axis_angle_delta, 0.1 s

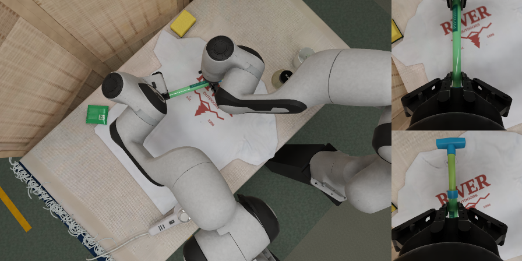R 593 -157 102, 1 0 -100, -88 47 0, 23. L 688 26 104, -11 -23 -97, -89 46 -1, 23. Camera 469 65 1037, 3 -5 -100, -72 -69 1

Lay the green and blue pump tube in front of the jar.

right position: -4.4 -3.6 4.4; rotation: 0.08 0.07 0.99 4.5; gripper: 0.4
left position: -5.9 -2.9 4.4; rotation: 0.08 0.07 0.99 4.4; gripper: 0.4
